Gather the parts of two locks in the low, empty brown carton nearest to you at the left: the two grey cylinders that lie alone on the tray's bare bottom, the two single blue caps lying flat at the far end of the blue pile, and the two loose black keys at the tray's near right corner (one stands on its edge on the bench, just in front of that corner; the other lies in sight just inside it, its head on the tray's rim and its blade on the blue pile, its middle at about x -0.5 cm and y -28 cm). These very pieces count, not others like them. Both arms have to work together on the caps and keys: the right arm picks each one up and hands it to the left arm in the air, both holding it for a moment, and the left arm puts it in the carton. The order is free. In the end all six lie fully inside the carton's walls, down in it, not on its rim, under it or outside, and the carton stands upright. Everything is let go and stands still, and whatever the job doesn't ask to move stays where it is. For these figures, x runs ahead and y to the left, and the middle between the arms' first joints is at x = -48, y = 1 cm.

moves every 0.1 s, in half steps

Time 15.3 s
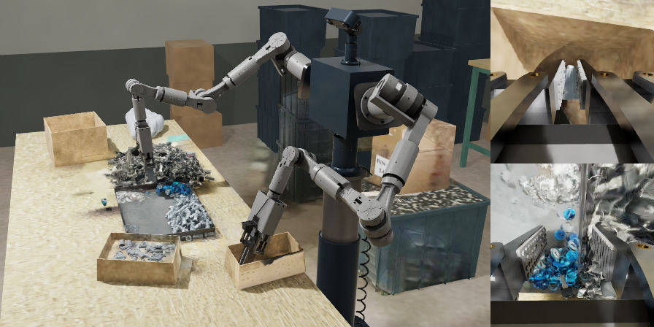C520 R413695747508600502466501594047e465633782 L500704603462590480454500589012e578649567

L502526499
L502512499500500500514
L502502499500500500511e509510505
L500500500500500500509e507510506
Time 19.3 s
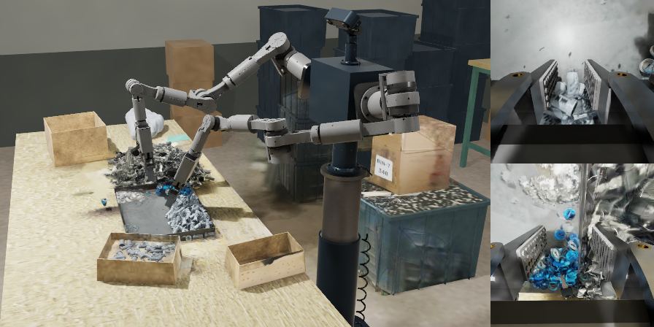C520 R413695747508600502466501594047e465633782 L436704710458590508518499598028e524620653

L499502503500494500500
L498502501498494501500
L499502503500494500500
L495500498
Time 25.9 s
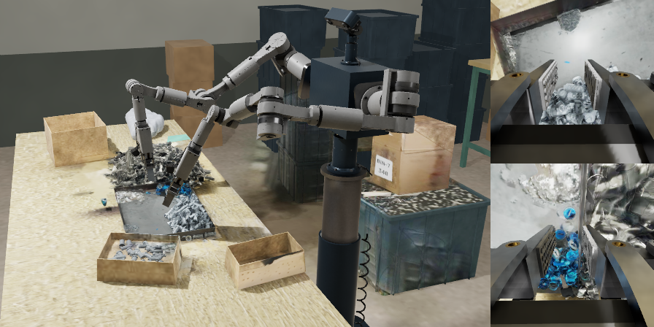C520 R414695747508600502466501594028e465633782 L438687677453588501501500600029e518591621

L482532585498478507500
L481536583501478508500e501560611
L484544569500484506500e509566593
L491552555499488503500
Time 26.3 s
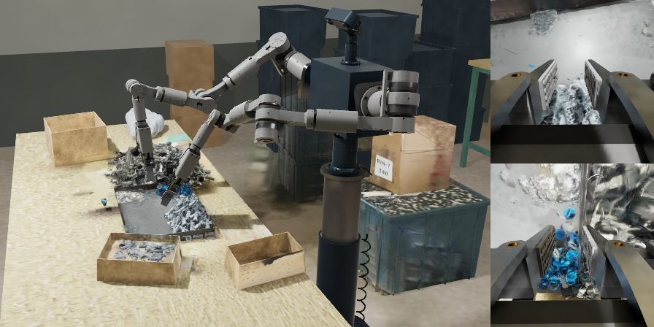C520 R414695747508600502466501594028e465633782 L433695692449586494487499599029e518601641

L495546536
L498540522
L498522507
L500506500
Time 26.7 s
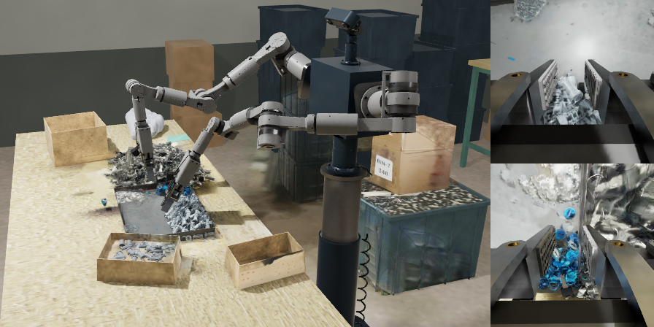C520 R414695747508600502466501594028e465633782 L433701695449586492484500599029e520607649

hold
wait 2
L500496500502500499495
L500494500502502499495
L498498501501502497494
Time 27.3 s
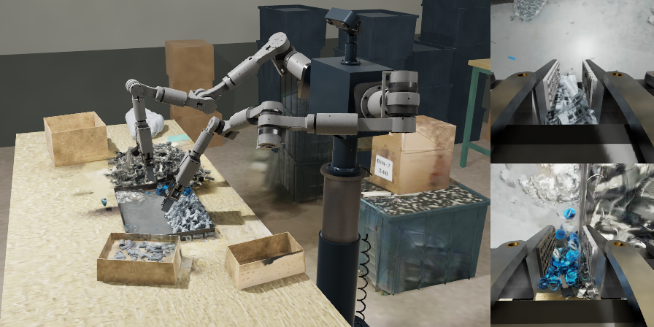C520 R414695747508600502466501594028e465633782 L433701695450586493485500599023e520607649

L497504499501500497494
L500510500500500500494
L500516500500500500494
L500510500500500500494
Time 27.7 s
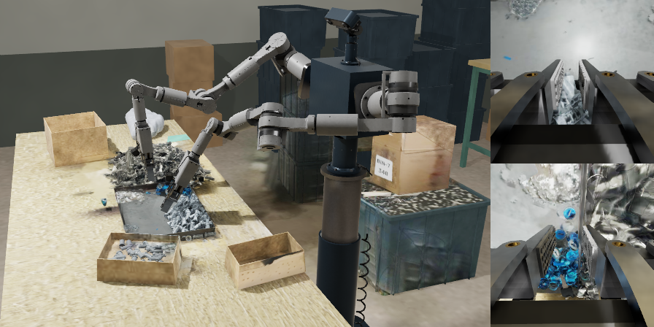C520 R414695747508600502466501594028e465633782 L433702695450586493485499599015e520608649

L500504500500500500495
L500500500500500500495
L500500500500500500495
L500500500500500500495
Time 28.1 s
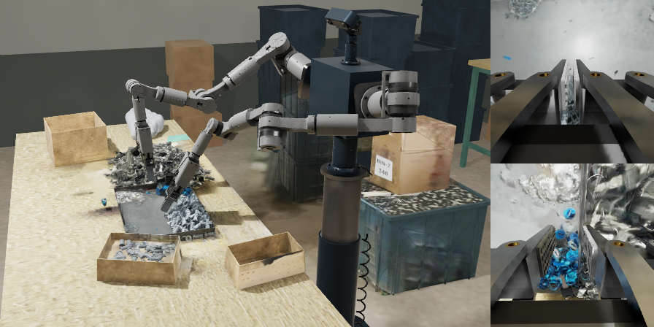C520 R414695747508600502466501594028e465633782 L433703695450586493485499599002e520608649

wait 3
L500502500
L502504499
L502504499
L500506500
